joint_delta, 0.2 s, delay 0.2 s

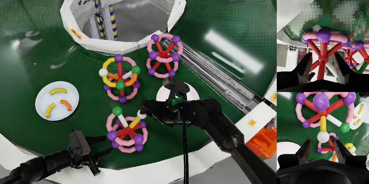R joints 25 84 -65 26 50 32, 294 -69 175, 30 49 -82, 22 80 56, 52. L joints -10 90 -16 69 -55 -28, 232 82 67, 40 -81 -42, 87 48 -9, 42. Camera 52 -24 838, 44 -2 -90, -6 -100 -1

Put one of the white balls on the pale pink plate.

R500500500500500500501 L393592454357510570500
